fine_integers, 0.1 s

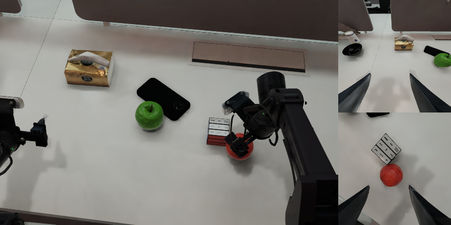R 312 -235 106, 18 18 -97, 70 -72 0, 86. L 267 322 166, 88 1 -48, 0 -100 0, 88. Camera -180 -91 960, 54 6 -84, 12 -99 0
31237,-23540,10562,-27986,-11381,-3672,8562,26711,32213,16632,-26931,-30,-16063,8780

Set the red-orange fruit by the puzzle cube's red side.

31621,-23495,8285,-27987,-11386,-3655,8676,26709,32213,16632,-26933,-30,-16060,8780
